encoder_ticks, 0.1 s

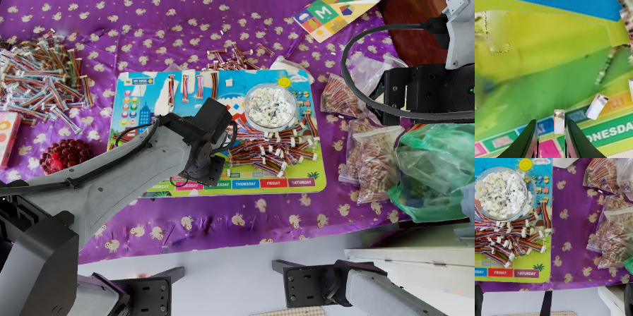R joints -13 78 99 -84 -7 -12, 278 -274 301, 46 2 -89, 1 -100 -1, 98. L joints -35 103 63 -46 0 -12, 265 47 17, 5 -4 -100, -38 -92 2, 21. Camera 91 -6 612, 33 -5 -94, -6 -100 3
1898,2935,3175,1090,1968,1911,98,1655,3216,2760,1527,2052,1912,21

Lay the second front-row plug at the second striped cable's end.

1898,2935,3175,1090,1968,1911,98,1647,3226,2755,1554,2042,1899,22
